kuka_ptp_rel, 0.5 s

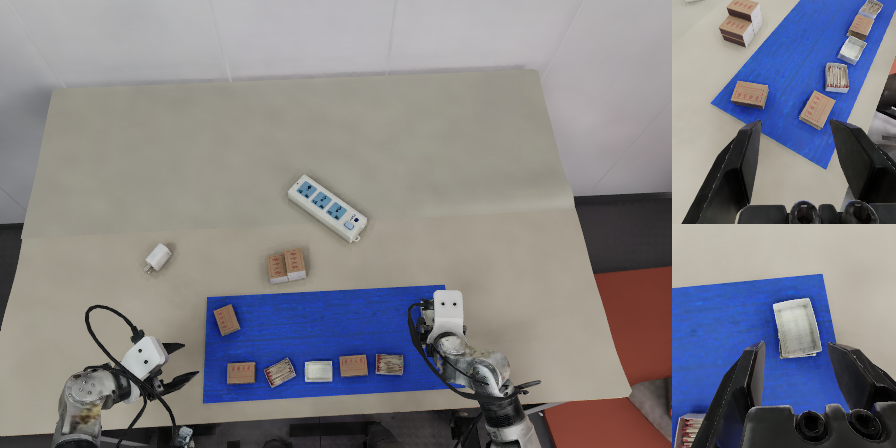R joints -31 -42 10 -8 91 64 -55, 329 -172 54, 61 0 -79, -1 -100 0, 45. L joints 19 103 -11 12 -74 -15 -60, 242 264 121, 43 -66 -62, -83 -56 1, 49. Camera 60 19 1020, 44 -1 -90, 0 -100 1

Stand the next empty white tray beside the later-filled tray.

R: PTP_REL {A1 0.05, A2 0.18, A3 -0.05, A4 0.32, A5 0.13, A6 -0.33, A7 -0.46}
R: GRIP(46.8)
L: GRIP(49.9)
